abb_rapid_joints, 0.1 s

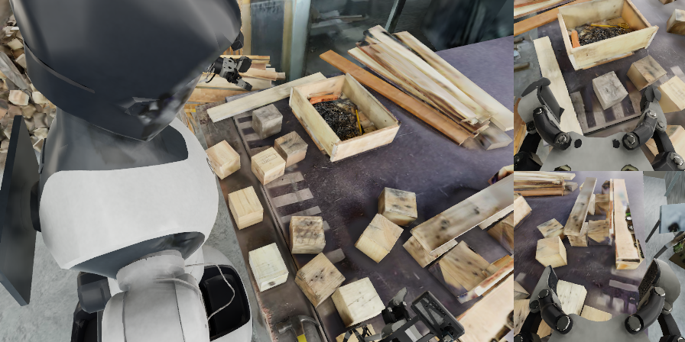R joints -86 -75 122 -127 -49 -26 60, 456 -358 243, 94 23 -26, 24 -97 2, 120. L joints 94 -68 -145 -113 22 -44 -72, 374 486 230, 88 -27 -40, -28 -96 2, 116. Camera 100 -351 853, 20 57 -80, 95 -33 1
T_ROB_R: MoveAbsJ [-86.0,-75.2,122.1,-127.4,-49.3,-26.2,60.0], vmax, fine, tool0;
T_ROB_R: g_MoveTo 120.2;
T_ROB_L: MoveAbsJ [94.0,-68.0,-144.9,-113.5,22.4,-43.5,-72.2], vmax, fine, tool0;
T_ROB_L: g_MoveTo 116.5;

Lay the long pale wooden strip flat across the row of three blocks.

T_ROB_L: MoveAbsJ [91.5,-64.0,-141.6,-108.8,27.4,-40.5,-72.6], vmax, fine, tool0;
T_ROB_L: g_MoveTo 111.0;
